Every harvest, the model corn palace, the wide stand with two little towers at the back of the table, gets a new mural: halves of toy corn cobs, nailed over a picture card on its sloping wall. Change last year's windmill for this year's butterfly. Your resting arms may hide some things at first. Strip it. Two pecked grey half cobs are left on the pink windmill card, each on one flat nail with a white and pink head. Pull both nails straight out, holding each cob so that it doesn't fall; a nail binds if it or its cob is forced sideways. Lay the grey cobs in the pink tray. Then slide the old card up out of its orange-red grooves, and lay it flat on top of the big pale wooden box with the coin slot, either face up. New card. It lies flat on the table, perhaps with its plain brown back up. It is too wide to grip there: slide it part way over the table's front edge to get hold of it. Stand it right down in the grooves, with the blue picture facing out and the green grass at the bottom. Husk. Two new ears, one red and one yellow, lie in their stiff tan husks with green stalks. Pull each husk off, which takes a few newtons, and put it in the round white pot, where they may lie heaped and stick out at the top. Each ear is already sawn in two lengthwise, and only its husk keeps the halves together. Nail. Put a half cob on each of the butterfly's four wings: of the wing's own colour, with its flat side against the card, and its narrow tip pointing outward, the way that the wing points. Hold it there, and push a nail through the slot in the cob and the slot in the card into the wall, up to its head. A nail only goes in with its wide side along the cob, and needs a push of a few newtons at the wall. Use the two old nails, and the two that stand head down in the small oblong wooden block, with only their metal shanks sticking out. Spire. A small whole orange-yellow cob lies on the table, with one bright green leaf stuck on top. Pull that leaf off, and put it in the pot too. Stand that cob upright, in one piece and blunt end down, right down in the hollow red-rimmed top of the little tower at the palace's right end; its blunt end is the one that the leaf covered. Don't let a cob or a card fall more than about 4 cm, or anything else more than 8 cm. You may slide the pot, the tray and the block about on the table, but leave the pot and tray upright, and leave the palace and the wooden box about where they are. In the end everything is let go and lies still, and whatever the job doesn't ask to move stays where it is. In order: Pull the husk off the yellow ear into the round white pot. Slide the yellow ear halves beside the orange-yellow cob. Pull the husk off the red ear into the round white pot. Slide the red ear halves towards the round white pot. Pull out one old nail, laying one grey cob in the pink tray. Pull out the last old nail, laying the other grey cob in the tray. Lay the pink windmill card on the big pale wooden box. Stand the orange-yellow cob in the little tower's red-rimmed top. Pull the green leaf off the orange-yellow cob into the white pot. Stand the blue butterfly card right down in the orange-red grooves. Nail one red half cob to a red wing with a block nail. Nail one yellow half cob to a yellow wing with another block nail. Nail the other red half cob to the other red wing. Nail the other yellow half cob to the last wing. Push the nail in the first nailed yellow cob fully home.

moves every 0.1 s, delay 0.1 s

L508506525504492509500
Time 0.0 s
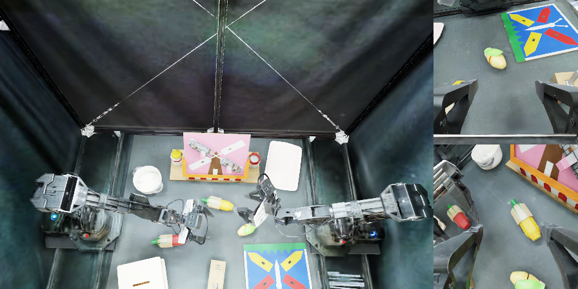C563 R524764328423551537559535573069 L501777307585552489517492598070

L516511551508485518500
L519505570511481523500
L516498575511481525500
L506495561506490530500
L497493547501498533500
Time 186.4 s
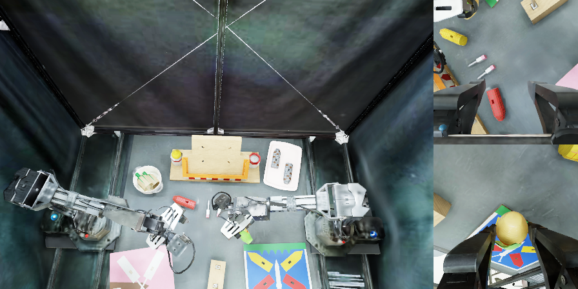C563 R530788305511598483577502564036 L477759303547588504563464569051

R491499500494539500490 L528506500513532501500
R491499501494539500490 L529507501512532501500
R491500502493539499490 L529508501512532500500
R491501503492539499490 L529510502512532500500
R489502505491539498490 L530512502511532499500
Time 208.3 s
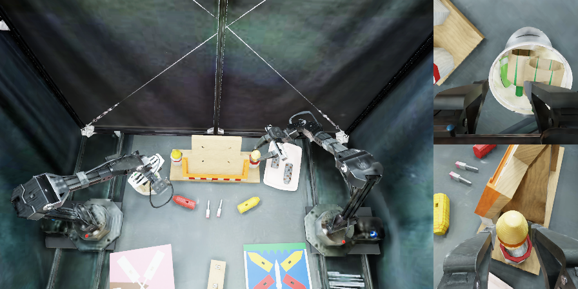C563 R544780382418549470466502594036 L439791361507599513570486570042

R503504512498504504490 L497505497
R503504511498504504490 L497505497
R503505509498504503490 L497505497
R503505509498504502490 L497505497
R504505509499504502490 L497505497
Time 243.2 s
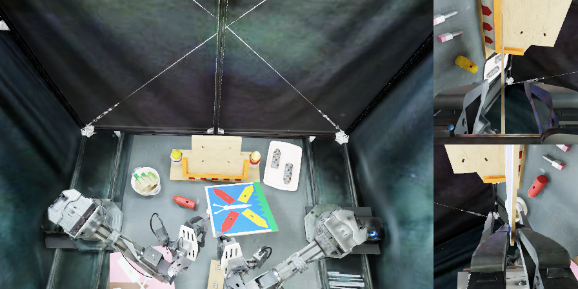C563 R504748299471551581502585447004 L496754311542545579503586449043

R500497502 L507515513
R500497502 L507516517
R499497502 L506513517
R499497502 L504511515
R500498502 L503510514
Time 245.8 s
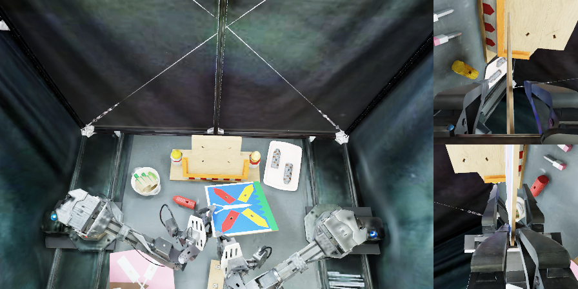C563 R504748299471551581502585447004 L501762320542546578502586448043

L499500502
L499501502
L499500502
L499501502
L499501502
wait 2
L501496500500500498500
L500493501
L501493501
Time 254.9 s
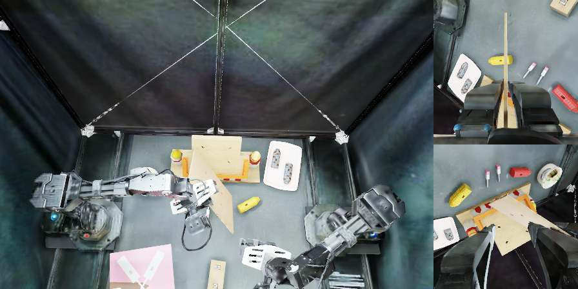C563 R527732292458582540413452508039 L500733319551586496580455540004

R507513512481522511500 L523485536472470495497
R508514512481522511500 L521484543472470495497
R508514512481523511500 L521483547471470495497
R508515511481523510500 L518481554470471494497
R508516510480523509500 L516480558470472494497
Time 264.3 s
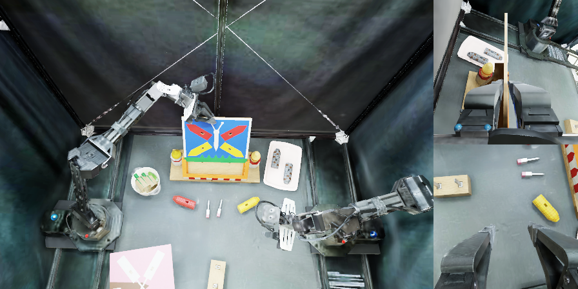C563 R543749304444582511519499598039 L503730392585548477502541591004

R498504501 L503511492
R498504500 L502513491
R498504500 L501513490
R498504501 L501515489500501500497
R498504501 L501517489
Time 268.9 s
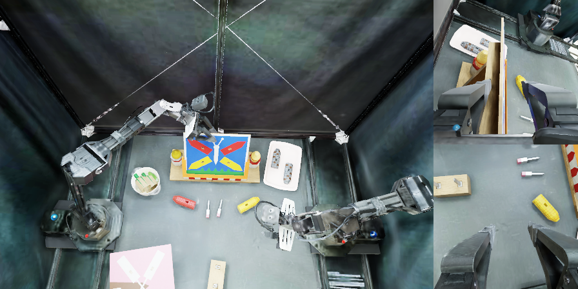C563 R543749304444582511519499598039 L504744384585547477502542591037

R499503500 L499504500
R499503500 L499504500
R499503501 L499503500
R499503501 L499503500
R499502500 L499502501
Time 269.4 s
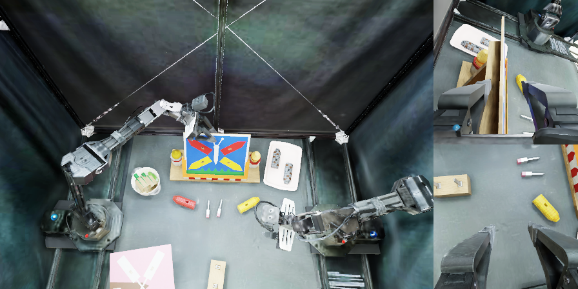C563 R543749304444582511519499598039 L504745384585548477502541591037

R499502500 L499502501
R499502500 L500502500
R500502500 L500502500
L499503501
R499502500 L500502500
L499503501
R500502501
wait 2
R500487493505487505500 L496489506500500500495
R502474487510474509500 L492476512500500500495
R505462483513466514500 L488467512
R507458481514465516500 L485464512
R509455482516466518500 L486467500
R510454482517467519500 L487466487
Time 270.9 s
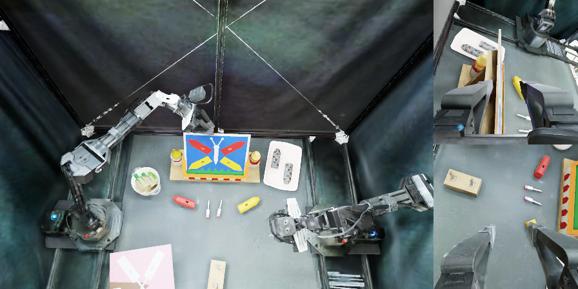C563 R544739301432573501483483597039 L501736386584548475502543590033

R506468487510479513500 L490467476
R502482492502491506500 L493471468
R500493495499498502500 L498481458500502501500
R499494497 L501488452500503504500
R498494498 L508503442499506509500
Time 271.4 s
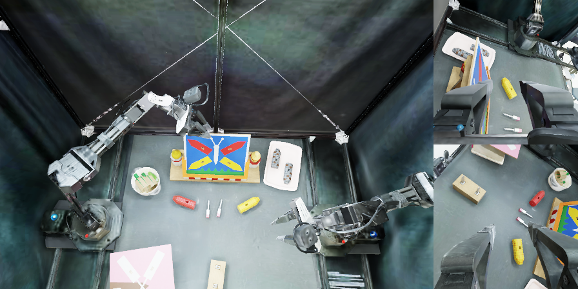C563 R547729297422562490461465585039 L498724375584549475502542591033

R498495497 L513515435499508514500
R499496497 L516526430500510517500
R498495497 L515530430502511519500
R498495497 L512533433504510519500
R498495497 L512536436506510520500
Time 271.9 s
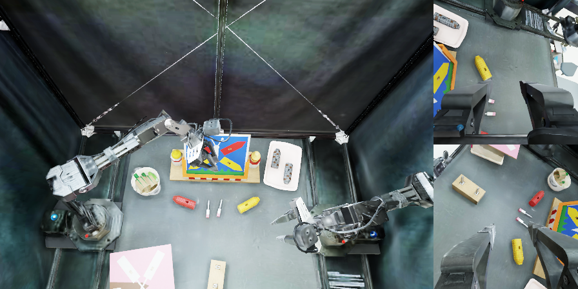C563 R547729297422562490461464585039 L505731346567565465504544590033

R499496497 L510537437508509519500
R499496497 L509537437509508518500
R499496497 L506537437512508517500
R499496497 L504538438514507516500
R499496497 L502537439515507514500
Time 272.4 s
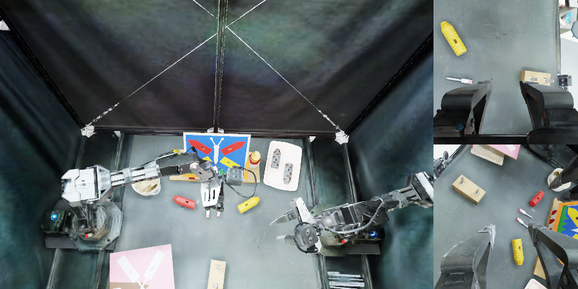C563 R547729297422562490461464585039 L510747316541585467504535594033

R499496498 L501538439517506512500
R499496498 L499538440518506509500
R499496497 L497539440519506507500
R499497498 L496539445518505504500
R499496498 L497540450517505502500
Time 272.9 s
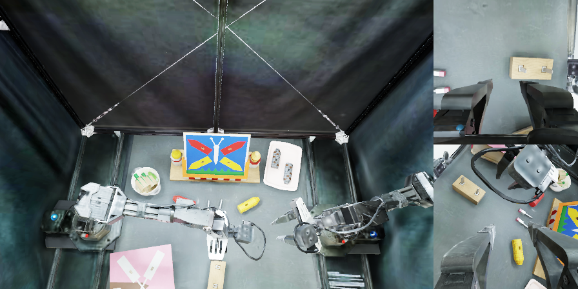C563 R547729297422562490461464585039 L510764288523596486508513599033

R499497497 L498540467512503500500
R498496498 L500540483507502500500
R499496498 L500540498503500500500
R499496498 L499541505
R499497498 L498528505
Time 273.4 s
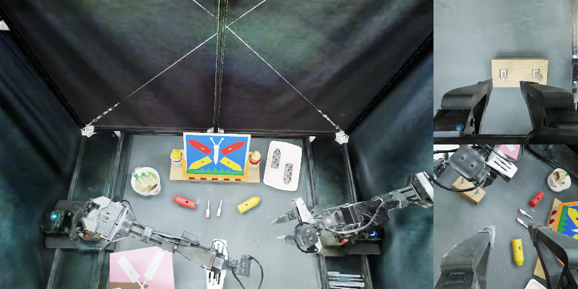C563 R547728297422562490461465585039 L509781274521598496513502599033

R499497498 L498514505
R499497498 L499506505
R499497498 L499504505
R499497498 L498505506
R499498498 L498504506
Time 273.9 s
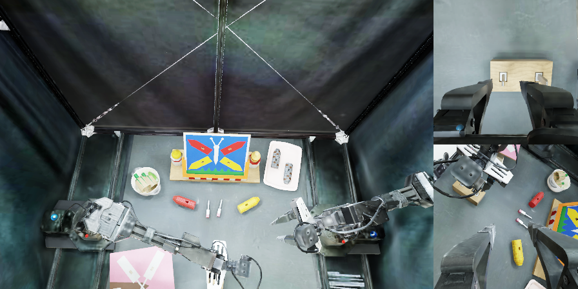C563 R547728297422562490461464585039 L509785274521598496513502599033

R499498498 L498503505
R499498498 L498503506
R499499498 L498503505
L499503506
L498503506
L499503506
L498503506
L498503505
L498503506
L498503506
L498503505
L499510506
L499516506
L498520507
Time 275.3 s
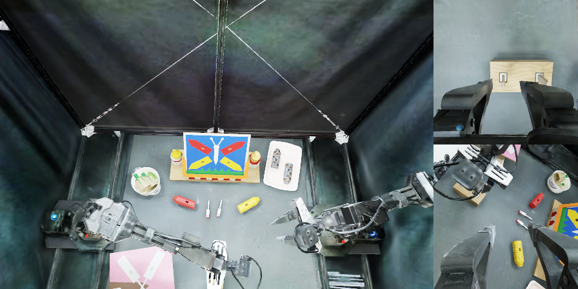C563 R547728297422561490461465585039 L509786274521598496513502599033

L497519507502499501500
L498516508502498501500
L498512507
L498511508
L498511508
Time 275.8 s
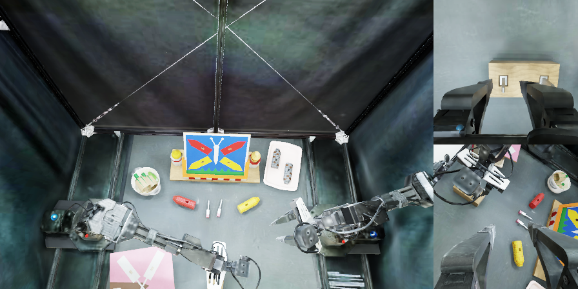C563 R547728297422561490461465585039 L509792274521598496512501599033

L497512508
L497513509
L498512508
L498509508
L498506508
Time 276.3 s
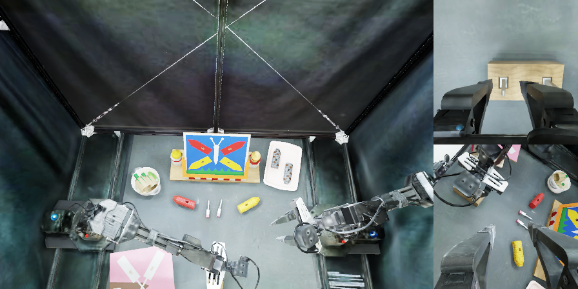C563 R547728297422561490461465585039 L509795274521598496512501599033

L497505508
L498504508
L498504508
L498504508
L498504508
L498504508
L498504508
L498503508
L499503508
L499503508
L498504508
L499503508503499500467
L498503508503499501467
L498503507502499501482
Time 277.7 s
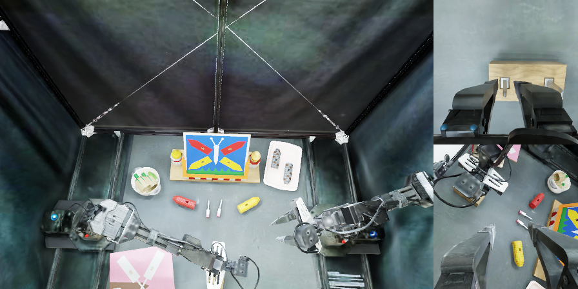C563 R547728297422561490461465585039 L509796274521598497512501599011

L498503506
L498503505
L499503506
L498502506
L499502506
L498503505
L498504506
L498503506
L498502506
L498503505
L498502506
L499502505
L497504505
L498503506
L498503506
L499503506
L498495505
L498488506
L499477505
L502466504
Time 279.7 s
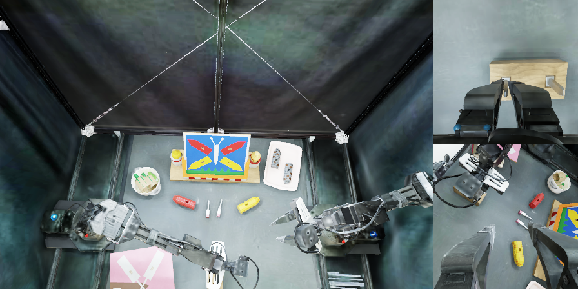C563 R547728297422561490461465585039 L508795275519598498511500599004

L503456508504503497496
L502452513507506496496
L501462527517515496496
L500472538525522495496
L501480541530526496496
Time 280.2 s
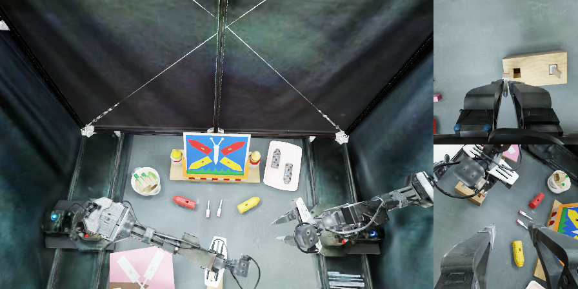C563 R547728297422561490461465585039 L507784279518598505519491598004

L500482543531527498496
L500483541532527500496
L501481540532527501496
L503479536533527501496
L505477533533527502496
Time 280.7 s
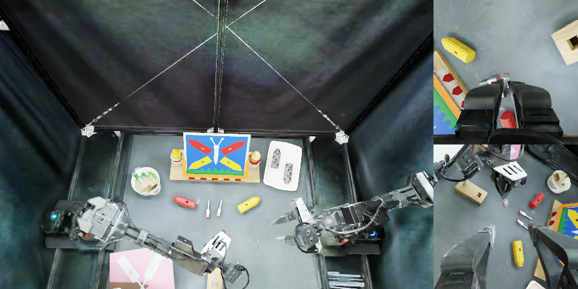C563 R547728297422561490461465585039 L508779295528588538556453568004

L507474528532526503496
L508473524532526504496
L508470519533526504496
L509469515533526504496
L510469511533525505496
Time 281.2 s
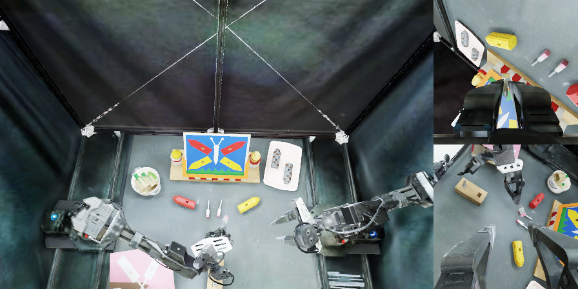C563 R547728297422561490461465585039 L512770307544564563579439506004

L511468506533525506496
L511469502534524506496
L511468498534523506496
L511469493535523506496
L510470489535523506496
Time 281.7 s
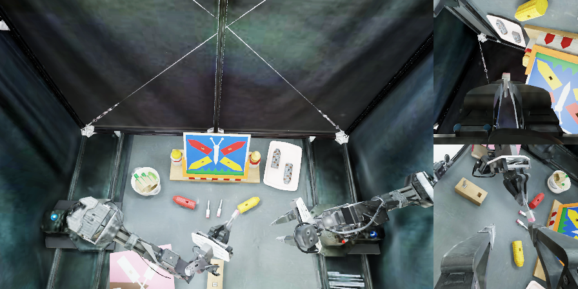C563 R547728297422561490461465585039 L517759308563538568577461450004

L509472484535522506496
L509472481535522506496
L509473476536521506496
L510474475535521506496
L512473474533519505496
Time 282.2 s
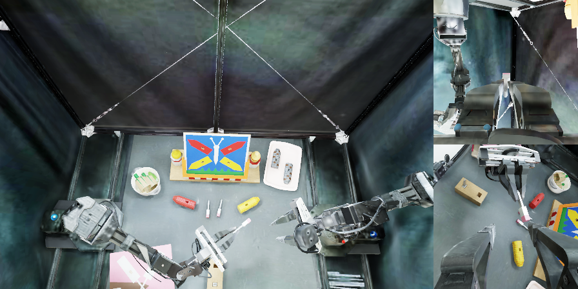C563 R547728297422561490461465585039 L522750301581514557557505418004

L514472476530517503496
L518471486519510501496
L522469496509505499496
L517475503503501498496
L508487506
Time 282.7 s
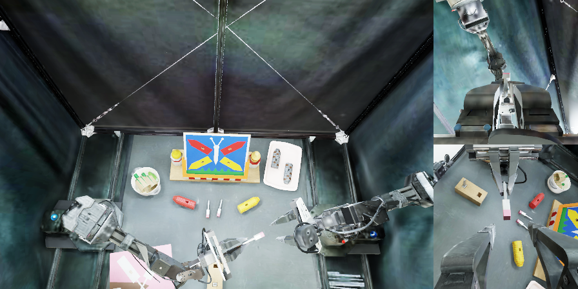C563 R547728297422561490461465585039 L530739292590503544541533415004

L503496504
L502498503
L501497502
L501498504
L501496503
L501498503
L501498503
L501498504
L501497503
L501498503
L501498503
R494507500500499500500 L501497502
R489514500 L501498503
R490515500500499499500 L501498503
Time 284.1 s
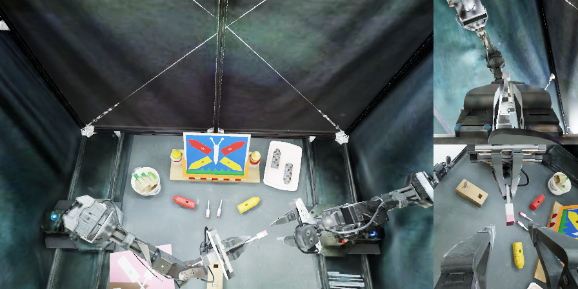C563 R546727296421561489460465585039 L531738293590503544541532415004

R491516500 L501497503
R491515499500498498500 L501498503
R491515500 L501498504
R495512501 L501498502
R496511500500499499500
